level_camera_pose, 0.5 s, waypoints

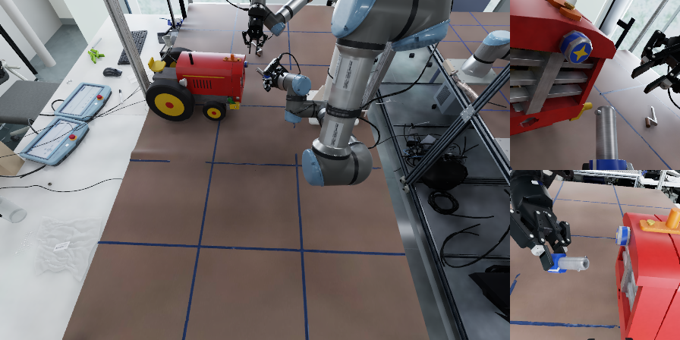R -13 773 1271, -12 61 -78, -99 -12 6, 30. L 57 812 1108, -42 45 79, 64 -46 61, 33. Camera 1009, 0 83 56, 100 0 0
R497693568488561422401488506030 L514703527458545579564454561033

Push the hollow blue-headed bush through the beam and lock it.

R483717583472534410426433498030 L505720528456561566506429570000
